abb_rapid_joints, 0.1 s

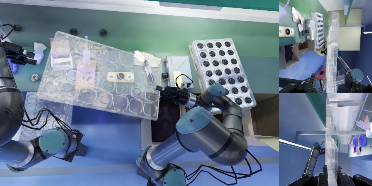R joints 66 -70 110 -14 -32 68, 397 -86 298, -10 97 23, -2 23 -97, 19. L joints 136 -86 90 -27 -144 -109, 278 472 421, 20 -95 -23, 5 -22 97, 60. Camera -2 20 1180, 36 -3 -93, 30 -94 14
T_ROB_R: MoveAbsJ [66.3,-70.3,109.8,-14.3,-31.9,68.4], vmax, fine, tool0;
T_ROB_R: g_MoveTo 18.6;
T_ROB_L: MoveAbsJ [135.8,-86.2,89.9,-26.6,-143.8,-109.0], vmax, fine, tool0;
T_ROB_L: g_MoveTo 59.8;

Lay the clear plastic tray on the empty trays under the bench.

T_ROB_R: MoveAbsJ [67.0,-70.1,110.6,-14.8,-31.1,69.3], vmax, fine, tool0;
T_ROB_R: g_MoveTo 0.3;
T_ROB_L: g_MoveTo 59.6;
